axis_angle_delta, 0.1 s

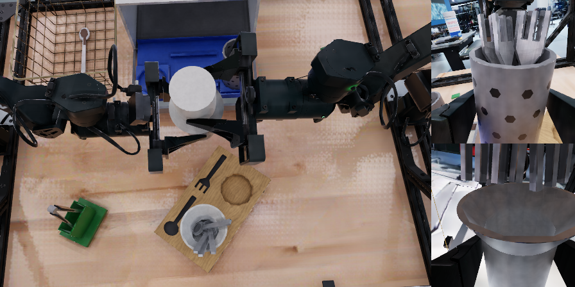R -86 3 335, -1 98 19, -98 2 -18, 58. L -60 4 214, 1 -99 -12, -99 1 -17, 58. Camera -312 -15 791, 33 -1 -94, -7 -100 -1

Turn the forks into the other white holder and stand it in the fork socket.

right rotation: 0.29 -0.30 0.91 0.6; gripper: 4.4
left position: -0.1 0.0 0.2; rotation: -0.22 -0.79 0.57 0.4; gripper: 4.4
